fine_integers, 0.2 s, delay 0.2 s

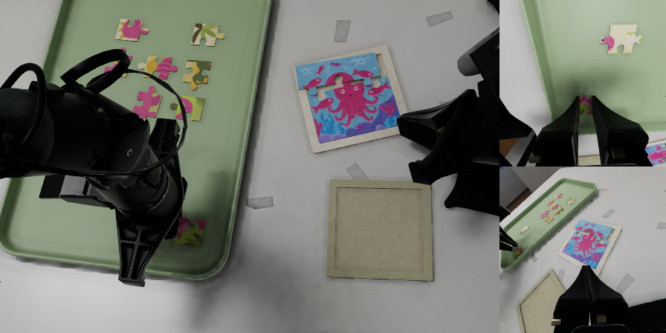R 311 -55 34, 34 74 -58, 69 -62 -38, 0. L 204 194 25, -1 0 -100, 99 -11 -1, 16. Camera 1 0 709, 36 15 -92, 6 -99 -14
31147,-5544,3426,-22028,-7462,-8280,0,20430,19445,2455,-23363,-20877,98,1605

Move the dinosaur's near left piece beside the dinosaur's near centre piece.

31139,-5534,3409,-22034,-7468,-8256,0,19915,19708,943,-23152,-20695,159,1558
